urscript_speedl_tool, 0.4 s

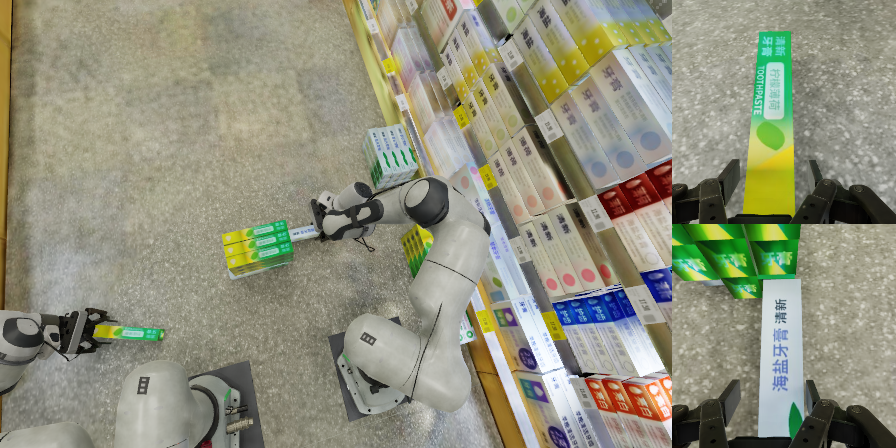R 83 1272 412, -38 92 -11, -27 1 96, 64. L -615 1285 20, 55 83 -5, -7 -1 -100, 67. Camera 1317, 12 94 33, 99 -13 0

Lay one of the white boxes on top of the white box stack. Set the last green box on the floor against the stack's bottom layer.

speedl(in_tool([0.000, 0.000, -0.002, 0.00, 0.00, 0.00]), a=5) # right
rq_move(93) # right
speedl(in_tool([0.001, 0.000, -0.003, -0.01, 0.00, 0.00]), a=5) # left
rq_move(93) # left
